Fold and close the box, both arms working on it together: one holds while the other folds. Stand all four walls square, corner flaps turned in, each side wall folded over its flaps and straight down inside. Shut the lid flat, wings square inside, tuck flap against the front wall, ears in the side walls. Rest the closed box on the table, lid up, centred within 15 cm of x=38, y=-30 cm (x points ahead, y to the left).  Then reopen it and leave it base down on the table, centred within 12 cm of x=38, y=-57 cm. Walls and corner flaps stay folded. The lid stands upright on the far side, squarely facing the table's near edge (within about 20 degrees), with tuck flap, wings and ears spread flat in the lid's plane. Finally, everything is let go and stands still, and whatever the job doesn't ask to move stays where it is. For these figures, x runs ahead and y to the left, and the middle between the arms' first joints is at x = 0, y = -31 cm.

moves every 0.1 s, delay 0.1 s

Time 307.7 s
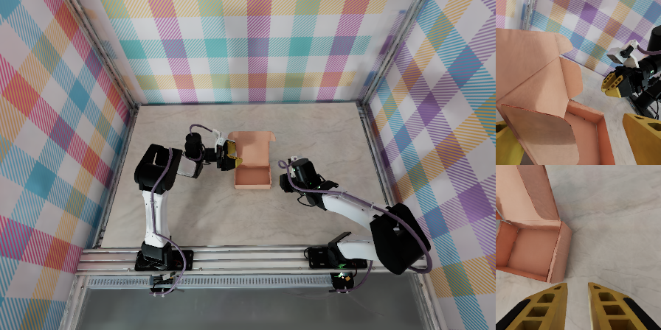C559 R534721367462571559593528525016 L492711389600506505507454411089

R485483508523471511495
R484482507524471511500
R484483506524470510500
R484487504523470510500
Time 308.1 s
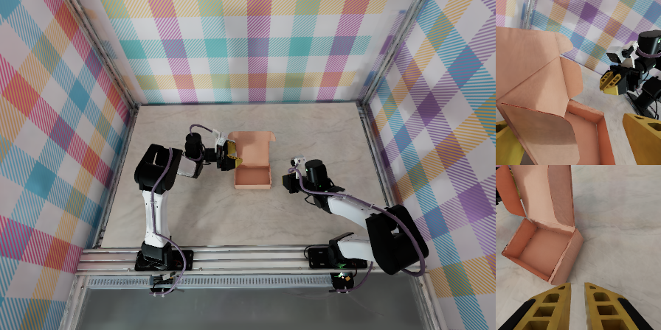C559 R534720369444559559582530549011 L492711389600506505507454411089

R486488502522470509500
R487488500522470509500
R487486499523469509500
R488487497523469510500
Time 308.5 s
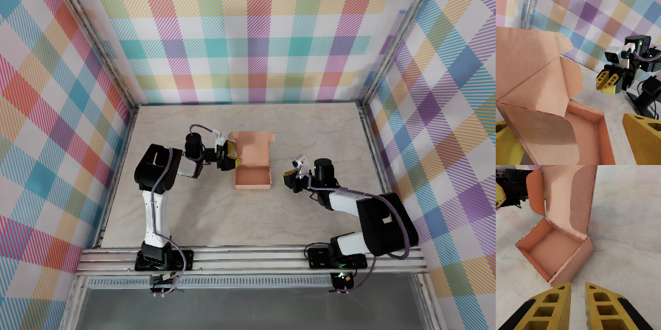C559 R533721370430548553569528567011 L492711389600506505507454411089

R489488496523469510500
R489485497524470510500
R490483499525470510500
R491481500526470510500
